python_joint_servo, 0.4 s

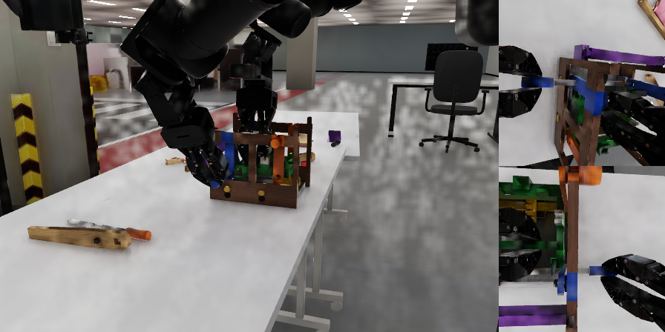R joints -73 -24 97 -93 -37 62 32, 419 -33 85, 0 17 -98, 100 -3 -1, 12. L joints -63 30 -87 -63 27 20 -61, 467 92 71, -20 -49 -85, -98 3 21, 16. Camera 174 842 318, 27 -92 -27, -96 -28 0
right.servo_j([-1.270, -0.414, 1.693, -1.632, -0.646, 1.078, 0.554])
right.gripper.move(0.012)
left.servo_j([-1.106, 0.520, -1.522, -1.100, 0.468, 0.351, -1.061])
left.gripper.move(0.016)

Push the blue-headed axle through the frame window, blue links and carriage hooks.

right.gripper.move(0.000)
left.servo_j([-1.084, 0.493, -1.479, -1.105, 0.436, 0.387, -1.064])
left.gripper.move(0.000)
